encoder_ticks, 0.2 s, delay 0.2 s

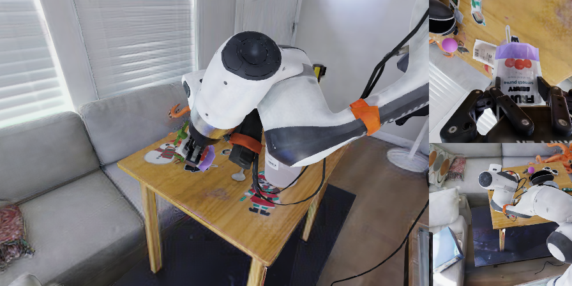R joints 45 11 -21 -110 -45 135 34, 663 200 106, 56 -34 -75, -18 84 -52, 60. Camera 339 593 429, 48 -70 -52, -83 -56 1
2559,2176,1810,801,1538,3589,2437,60

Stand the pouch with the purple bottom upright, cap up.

2601,2109,1785,696,1308,3628,2859,20
